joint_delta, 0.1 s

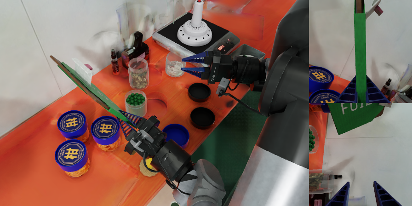R joints -1 -43 58 -118 101 34 -62, 335 -33 214, 82 57 1, -1 0 100, 37. L joints 0 50 -55 -102 -102 67 -73, 379 240 202, 97 -6 23, -16 -88 46, 12. Camera 42 528 772, 38 -51 -77, -80 -59 0

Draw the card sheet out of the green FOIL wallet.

R500500500500500500500499 L488502501493472478680488
